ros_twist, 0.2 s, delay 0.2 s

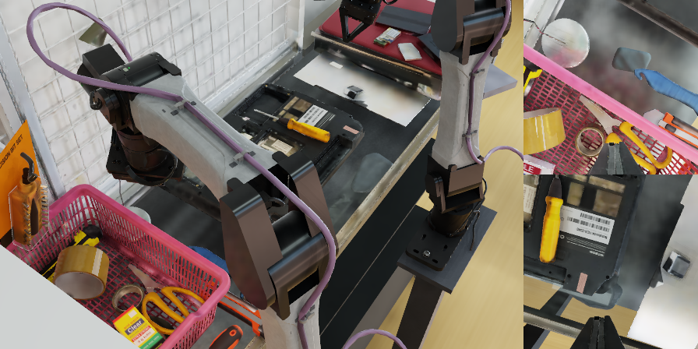R 315 -387 229, 20 15 -97, 28 -96 -9, 0. L 360 106 234, 24 -23 -94, -85 -51 -9, 0. Camera -117 488 875, 40 -55 -73, -81 -58 -1

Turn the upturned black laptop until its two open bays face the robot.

right_twist: {linear: {x: 0.020, y: -0.070, z: -0.166}, angular: {x: 0.09, y: 0.22, z: 0.33}}
right_gripper: {position: 0.000}
left_twist: {linear: {x: 0.061, y: -0.121, z: -0.181}, angular: {x: 0.14, y: 0.09, z: -1.04}}
left_gripper: {position: 0.000}
